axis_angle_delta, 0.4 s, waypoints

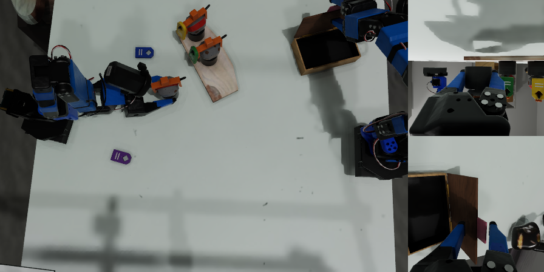R 250 -215 114, 53 22 -82, 76 31 57, 32. L 73 99 41, 26 -88 -40, 96 29 -2, 37. Camera -118 1 722, 16 2 -99, 12 -99 0

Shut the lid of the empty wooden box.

right position: -3.6 -1.3 -0.8; rotation: -0.37 0.93 0.00 0.6; gripper: 3.3
left position: 1.6 -4.4 0.3; rotation: 0.90 0.28 0.32 1.7; gripper: 2.7
